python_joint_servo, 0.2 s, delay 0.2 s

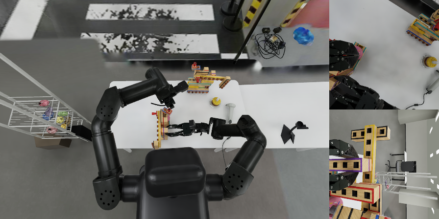R joints -82 -43 140 -93 -59 -43 17, 327 10 222, 0 97 -25, 100 0 -1, 31. L joints -114 13 -105 -80 115 70 6, 462 -23 346, 10 -19 -98, -88 -47 0, 0. Camera 47 22 1337, 37 0 -93, -2 -100 -1
right.servo_j([-1.428, -0.754, 2.438, -1.621, -1.034, -0.756, 0.300])
right.gripper.move(0.031)
left.servo_j([-1.991, 0.226, -1.839, -1.404, 2.009, 1.225, 0.113])
left.gripper.move(0.000)

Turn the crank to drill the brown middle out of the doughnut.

right.gripper.move(0.000)
left.servo_j([-1.999, 0.292, -1.838, -1.530, 2.140, 1.195, 0.264])
